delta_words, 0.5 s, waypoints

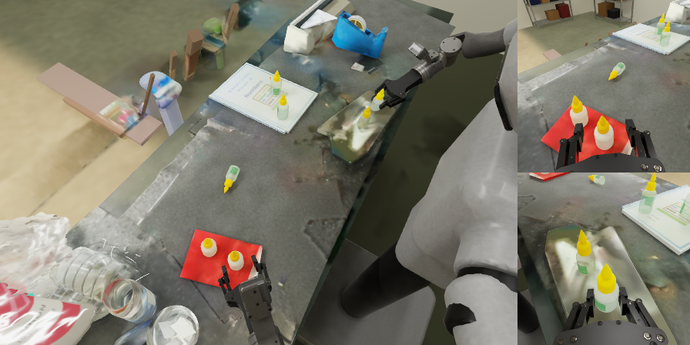R 382 703 712, -82 37 -44, -48 -1 88, 31. L -37 630 172, -32 31 90, 94 0 34, 56. Camera 761, 0 84 54, 100 0 0

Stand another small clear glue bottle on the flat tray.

R right 1 down 13 tipaway 0 close 16 L right 0 tipaway 0 open 1
